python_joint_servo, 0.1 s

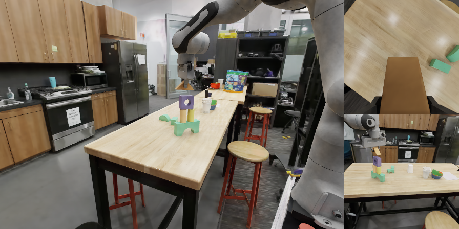R joints -8 22 -10 -98 5 121 -25, 631 -183 287, 2 1 -100, 77 -64 1, 31. Camera 90 588 405, 60 -74 -29, -77 -63 2
arm.servo_j([-0.134, 0.378, -0.174, -1.719, 0.092, 2.104, -0.437])
arm.gripper.move(0.031)

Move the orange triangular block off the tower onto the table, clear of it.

arm.servo_j([-0.121, 0.365, -0.178, -1.721, 0.076, 2.081, -0.412])
arm.gripper.move(0.029)
